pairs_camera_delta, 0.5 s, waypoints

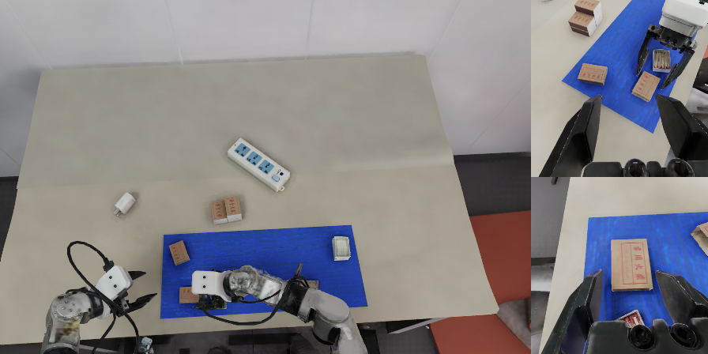R -157 277 977, -76 32 56, -6 -89 44, 49. L -252 231 886, 65 -11 75, 56 74 -37, 49. Camera 1020, 1 -44 -90

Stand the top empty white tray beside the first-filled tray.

R: position x=+37 y=-26 z=-35 rotation rx=-0.9 ry=+5.3 rz=+8.4 grip=+1 | L: position x=+1 y=-1 z=+0 rotation rx=+0.1 ry=+0.1 rz=+0.0 grip=+1
